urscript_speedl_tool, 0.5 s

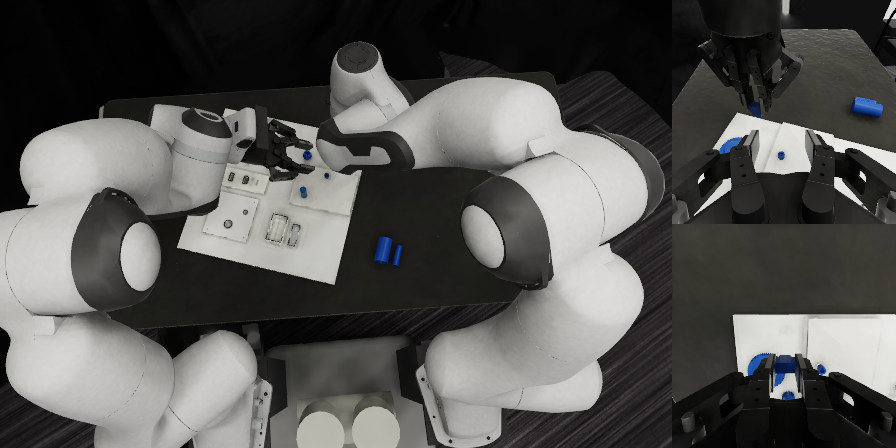R 21 985 498, -3 100 2, -24 1 -97, 19. L -74 948 450, 82 57 7, 8 0 -100, 46. Camera 1091, -1 95 30, 100 1 0

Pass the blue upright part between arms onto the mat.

speedl(in_tool([-0.043, 0.041, -0.077, -0.11, -0.63, -0.31]), a=5) # right
rq_move(255) # right
speedl(in_tool([0.000, 0.000, 0.000, 0.00, 0.00, 0.00]), a=5) # left
rq_move(118) # left
